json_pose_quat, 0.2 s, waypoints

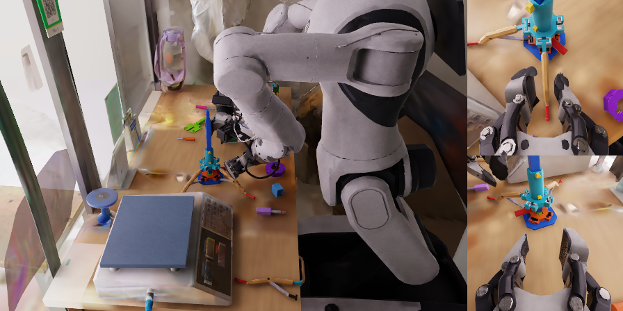R 392 -132 71, 17 95 -26, 98 -18 0, 47. L 316 36 83, 57 -41 -71, -59 -81 -1, 23. Camera 245 1013 825, 6 -81 -58, -100 -7 0
{"right": {"position": [0.392, -0.132, 0.071], "rotation": [0.388, -0.610, -0.509, -0.467], "gripper": 0.047}, "left": {"position": [0.316, 0.036, 0.083], "rotation": [0.112, 0.879, -0.289, 0.361], "gripper": 0.023}}

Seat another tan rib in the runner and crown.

{"right": {"gripper": 0.048}, "left": {"position": [0.314, 0.038, 0.083], "rotation": [0.112, 0.879, -0.289, 0.362], "gripper": 0.024}}
